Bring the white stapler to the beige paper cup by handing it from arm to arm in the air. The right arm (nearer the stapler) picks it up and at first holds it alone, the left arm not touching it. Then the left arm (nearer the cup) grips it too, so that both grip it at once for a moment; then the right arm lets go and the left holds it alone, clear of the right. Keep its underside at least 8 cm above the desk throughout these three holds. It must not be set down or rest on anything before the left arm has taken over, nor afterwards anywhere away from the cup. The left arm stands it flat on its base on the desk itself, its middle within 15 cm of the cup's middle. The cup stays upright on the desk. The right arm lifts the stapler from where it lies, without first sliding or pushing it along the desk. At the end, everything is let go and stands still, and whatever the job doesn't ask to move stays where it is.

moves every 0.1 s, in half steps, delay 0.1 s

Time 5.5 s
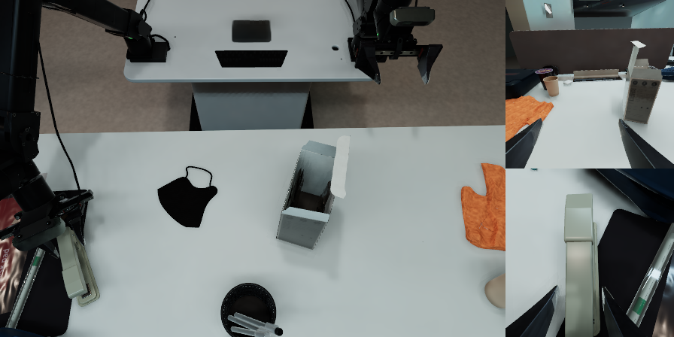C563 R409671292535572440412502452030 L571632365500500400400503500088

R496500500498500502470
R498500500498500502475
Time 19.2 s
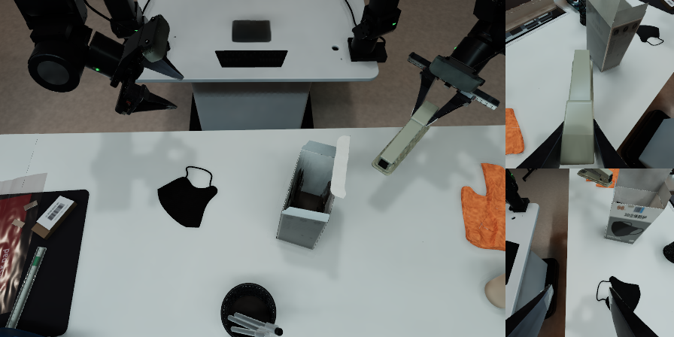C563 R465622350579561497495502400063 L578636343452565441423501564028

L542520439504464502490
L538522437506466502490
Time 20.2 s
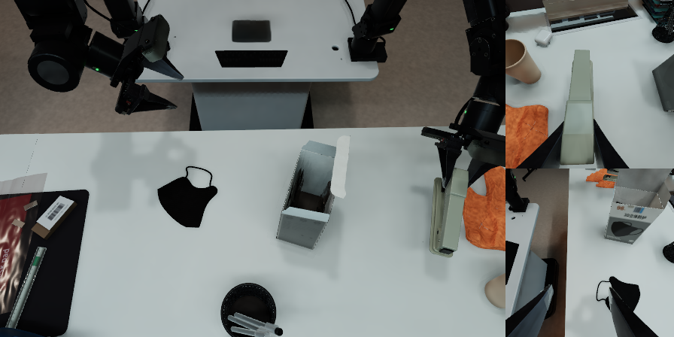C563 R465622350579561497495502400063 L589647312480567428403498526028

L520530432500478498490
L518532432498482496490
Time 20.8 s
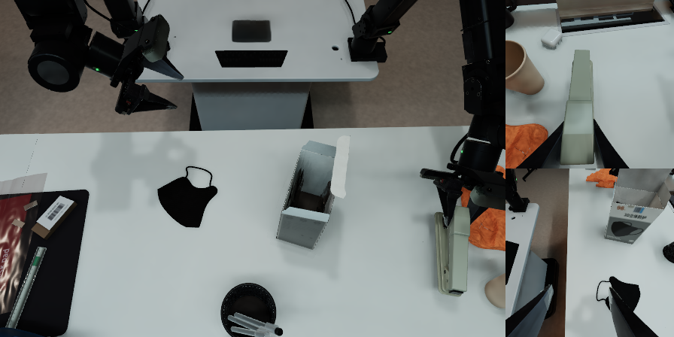C563 R465622350579561497495502400063 L591656298486567427401498517028

L509518478498494496490
L510514482498494496490
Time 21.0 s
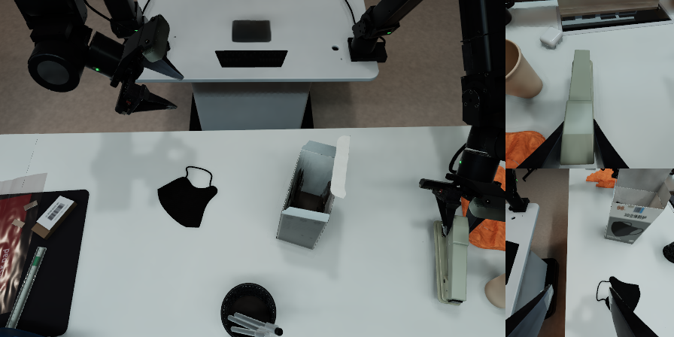C563 R465622350579561497495502400063 L590659297486568428401497517028

L510512482496494496490
L510516486498494496490
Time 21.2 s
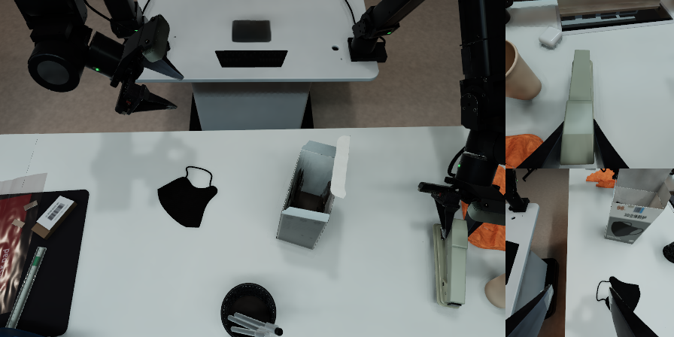C563 R465622350579561497495502400063 L591660295486567427401498517028

L508516490500494496490
L510514490500494496490
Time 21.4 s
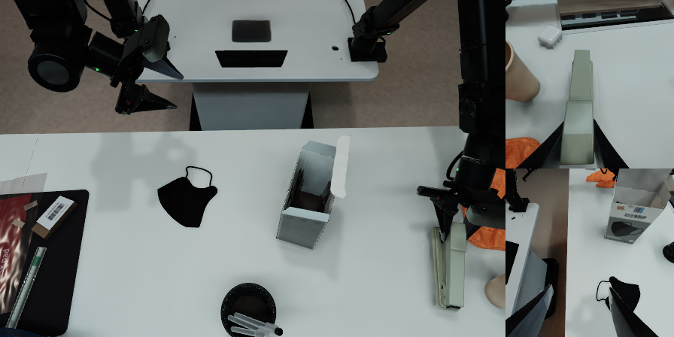C563 R465622350579561497495502400063 L590661295486567427401498517028

L510514490498494496490
L510512488498496496490
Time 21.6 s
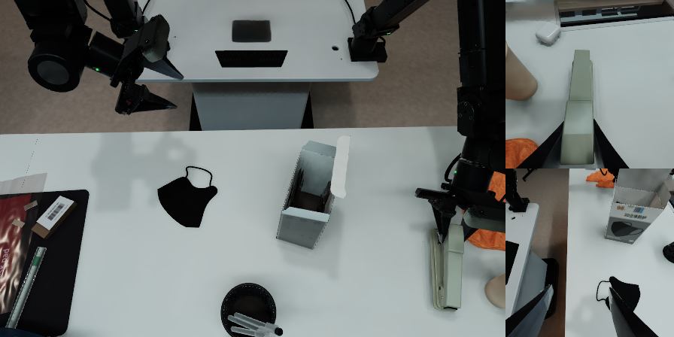C563 R465622350579561497495502400063 L590663294486567427401498517028

L510510488498494496490
L508508492498496496490
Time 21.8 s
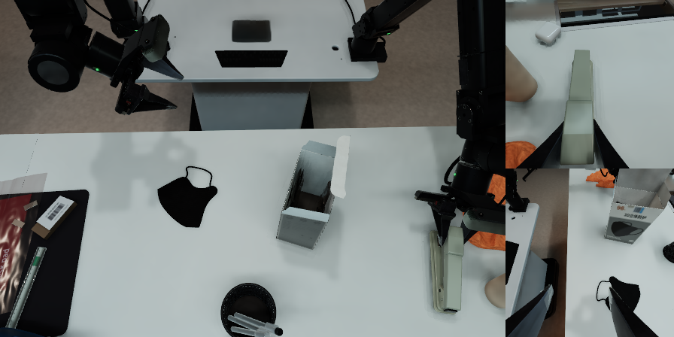C563 R465622350579561497495502400063 L591664294486567427401498517028

L510500494498496496490
L510498494498494496490
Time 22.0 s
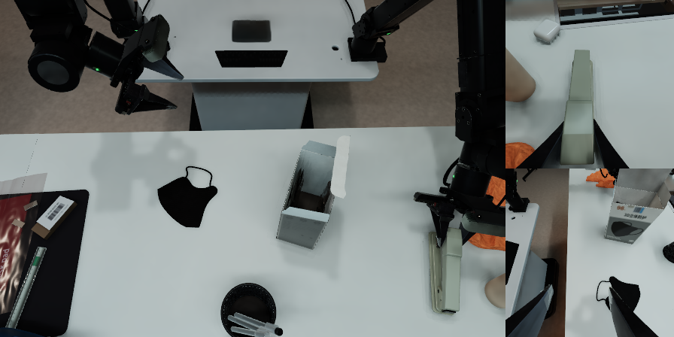C563 R465622350579561497495502400063 L591665293486567427401498517028

L508500496498494496490
L510498496498494496490
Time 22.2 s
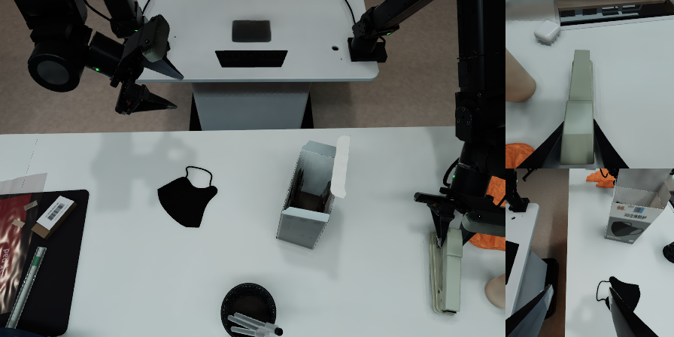C563 R465622350579561497495502400063 L591664293486567427401498517028

L510500496498496496490
L508502500
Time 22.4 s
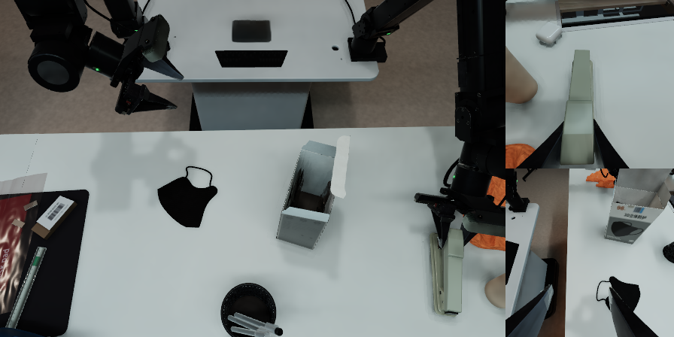C563 R465622350579561497495502400063 L591664293488567426401499516028

L504502500
hold
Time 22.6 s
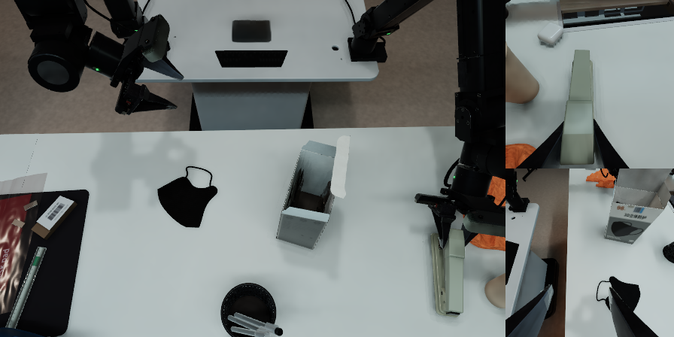C563 R465622350579561497495502400063 L591664293488567426401499515028

hold
hold
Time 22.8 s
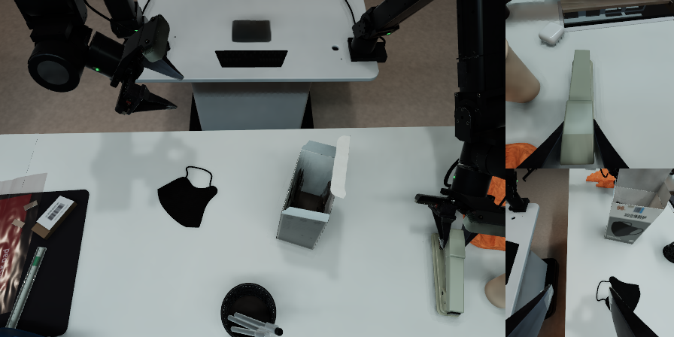C563 R465622350579561497495502400063 L592664293489567426401500515028

hold
L500506500
L500512500
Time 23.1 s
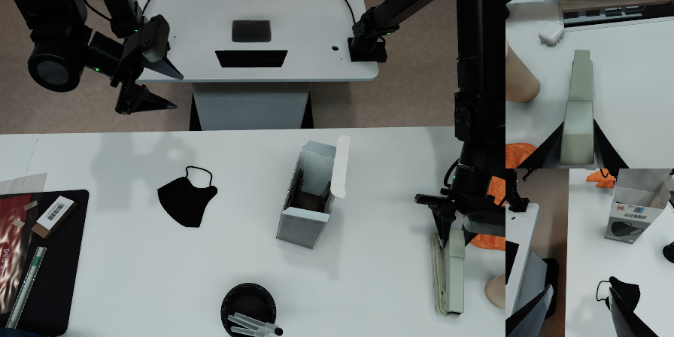C563 R465622350579561497495502400063 L592664293489566426401500515028

L500514500
L500514500
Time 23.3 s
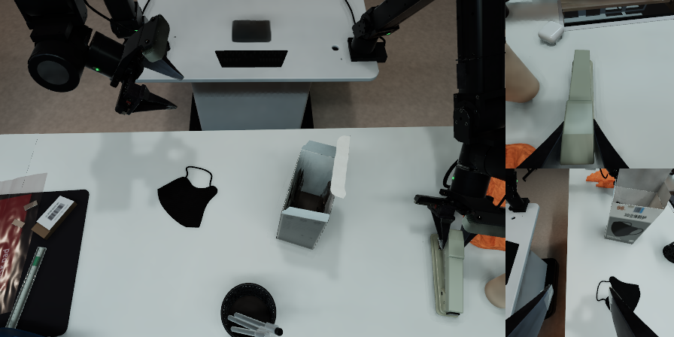C563 R465622350579561497495502400063 L591666293489567426401500515028

L500514500
L500512500
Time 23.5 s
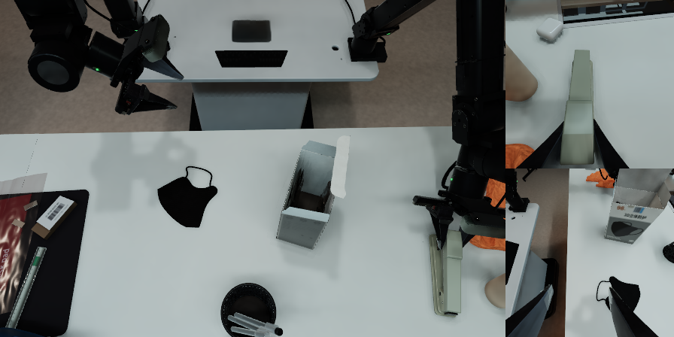C563 R465622350579561497495502400063 L592667293489566426401500515028

L500514500
L500520502
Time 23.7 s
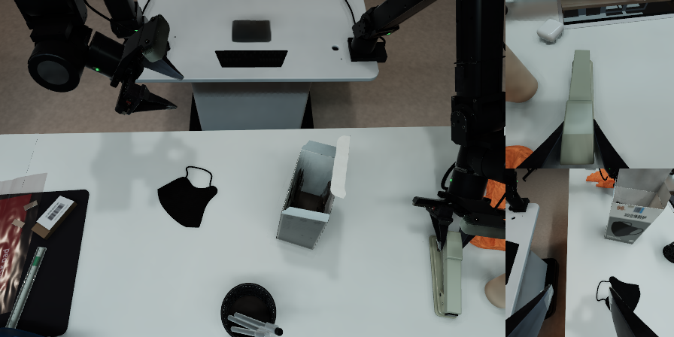C563 R465622350579561497495502400063 L592667292489565425401500515028

L498524504
L498528508
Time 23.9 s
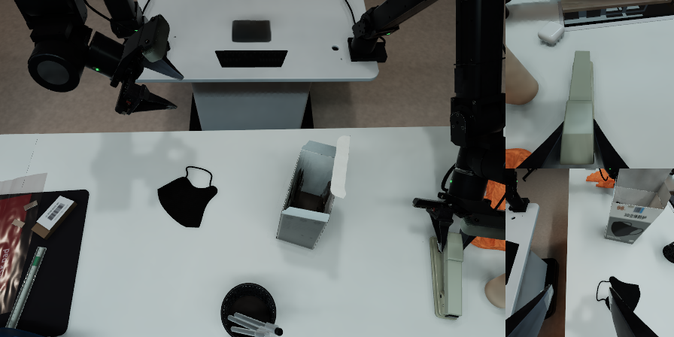C563 R465622350579561497495502400063 L592667292489564424401501515028

L498534510508498502490
L498536512510498502490
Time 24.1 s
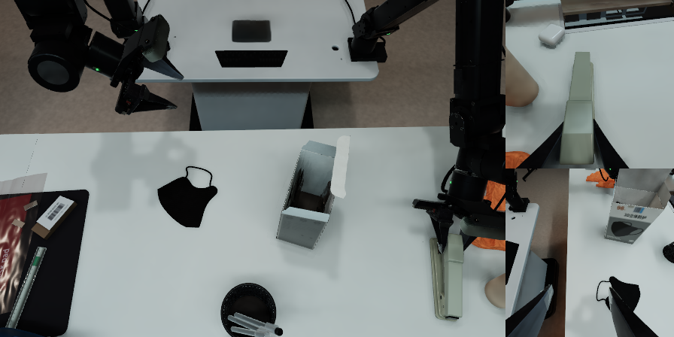C563 R465622350579561497495502400063 L592667291489563423401501515028

L500500500500500500490
L500500500
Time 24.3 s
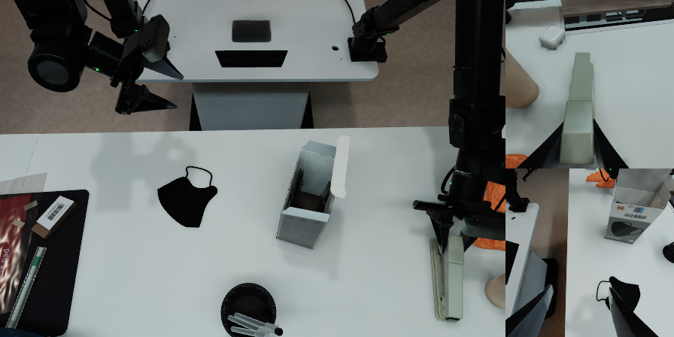C563 R465622350579561497495502400063 L592667291489562423401501515028

L500504502
L500504502
L500506502502500500537
L500506502502500500537
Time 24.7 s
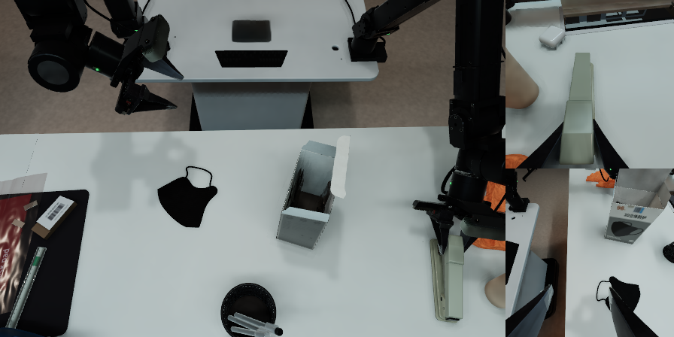C563 R465622350579561497495502400063 L592667290489562422401501515034

L500506502502500500529
L498510506504500502510
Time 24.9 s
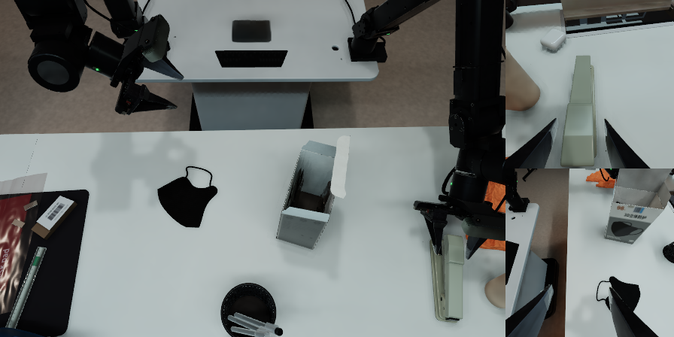C563 R465622350579561497495502400063 L592666290489561422401502515062

L498510506
L498510506
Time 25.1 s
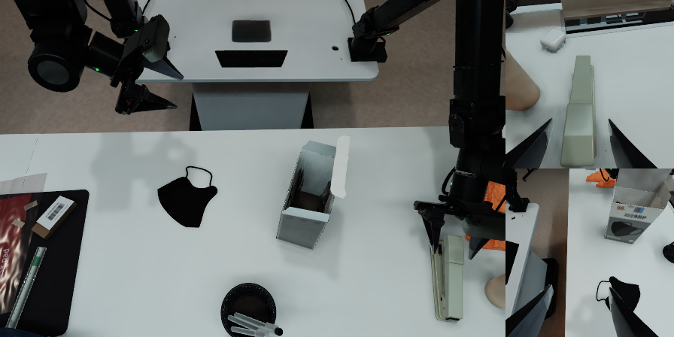C563 R465622350579561497495502400063 L592667290489562422401501515063

L498508504
L500504504
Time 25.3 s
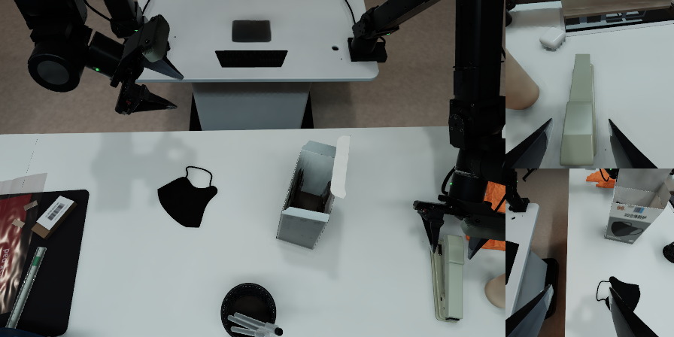C563 R465622350579561497495502400063 L592667290489562422401501515063

L500486512
L501468522
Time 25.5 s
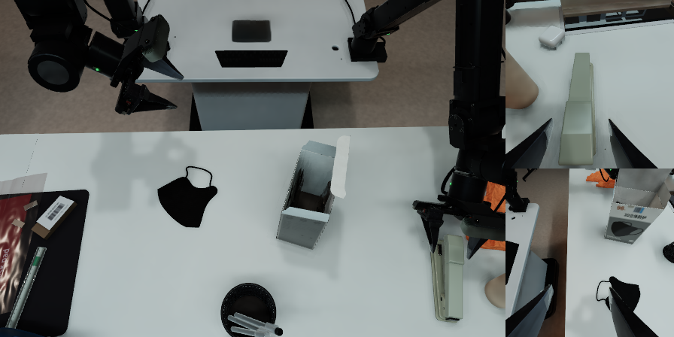C563 R465622350579561497495502400063 L591668291488563423401500515063

L505432532
L509406538
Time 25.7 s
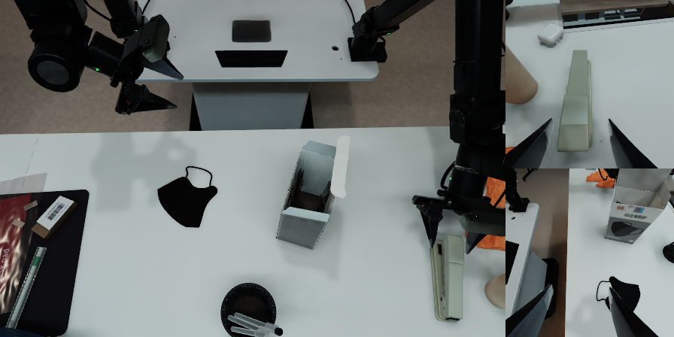C563 R465622350579561497495502400063 L592662294488563423401500515063

L509398542
L507404542
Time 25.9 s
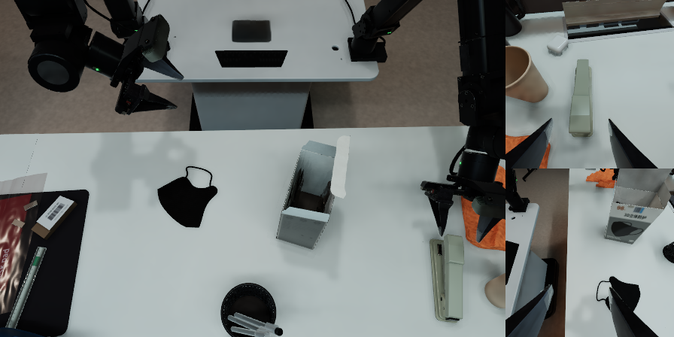C563 R465622350579561497495502400063 L592652298488562422401500515063

L503428532
L503446522
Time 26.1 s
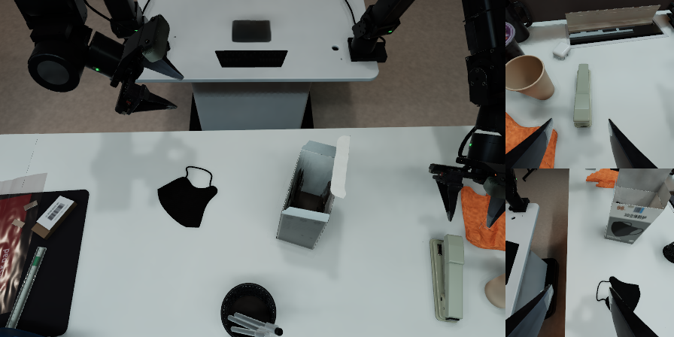C563 R465622350579561497495502400063 L593644301488562423401500515063

L502474512
L502488506
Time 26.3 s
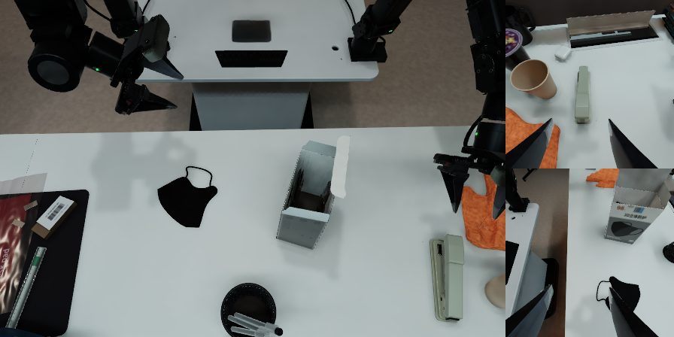C563 R465622350579561497495502400063 L593642302488563423401500515063

L502490500
L502490500
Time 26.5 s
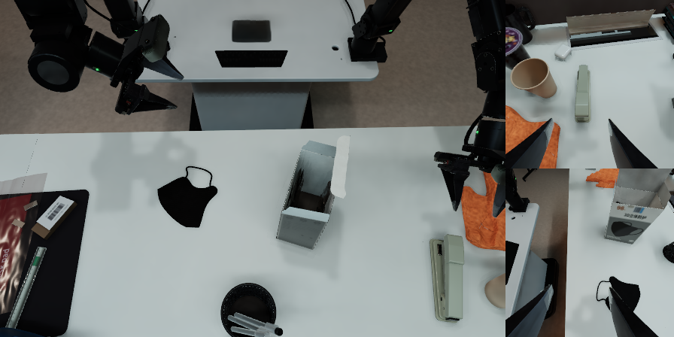C563 R465622350579561497495502400063 L593642302488563424401499515063

L502488498
L502488498
L502490500
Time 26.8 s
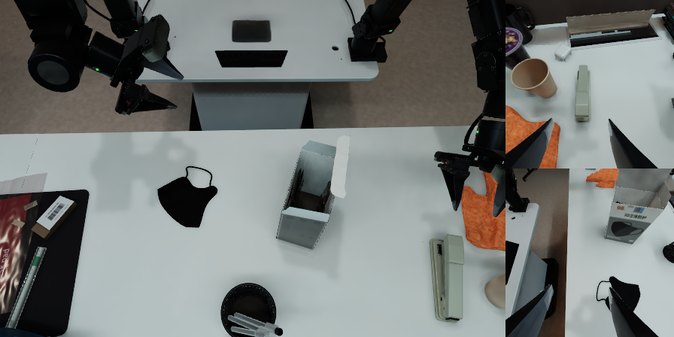C563 R465622350579561497495502400063 L593642302488563423401500515063

L502494500
hold
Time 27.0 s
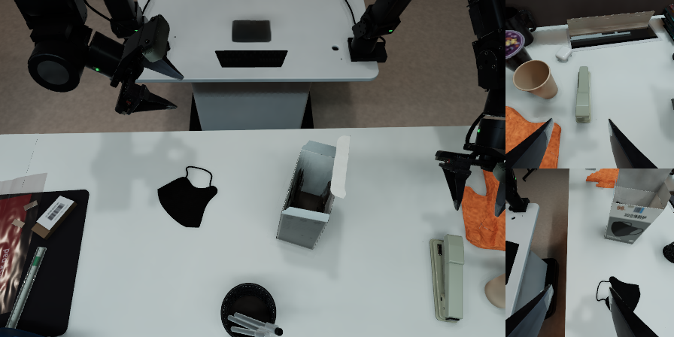C563 R465622350579561497495502400063 L593641302488563423401500515063

hold
hold
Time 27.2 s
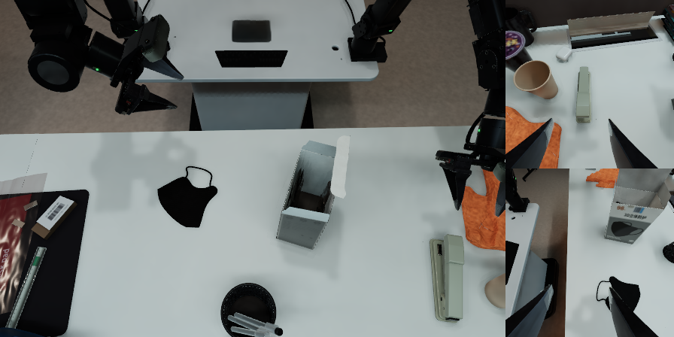C563 R465622350579561497495502400063 L593641302488563423401500515063

hold
hold
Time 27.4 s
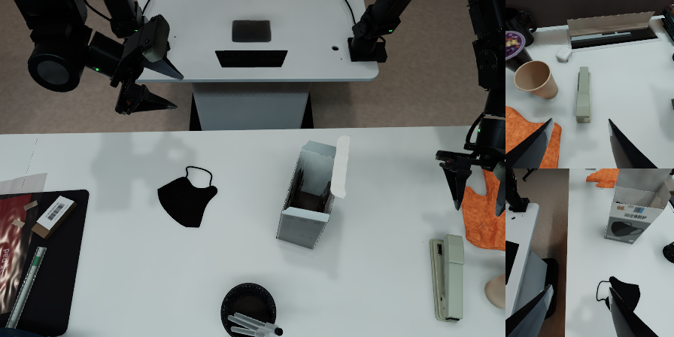C563 R465622350579561497495502400063 L593641302488563423401500515063

hold
hold
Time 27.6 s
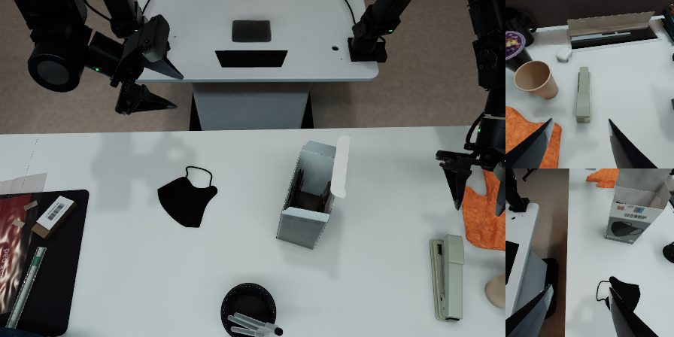C563 R465622350579561497495502400063 L593641302488563423401500515063

hold
hold
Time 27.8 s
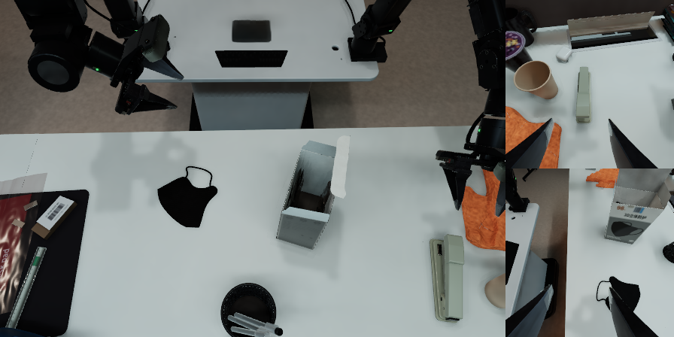C563 R465622350579561497495502400063 L593641302488563423401500515063

hold
hold
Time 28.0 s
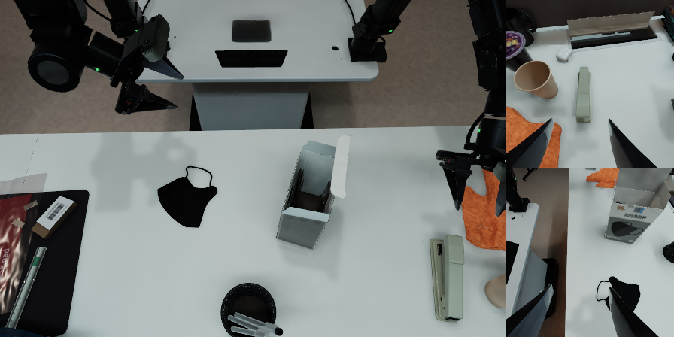C563 R465622350579561497495502400063 L593641302488563423401500515063

hold
hold
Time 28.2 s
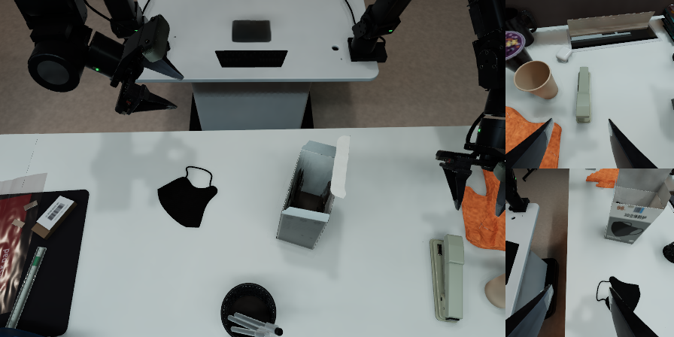C563 R465622350579561497495502400063 L593641302488563423401500515063

done
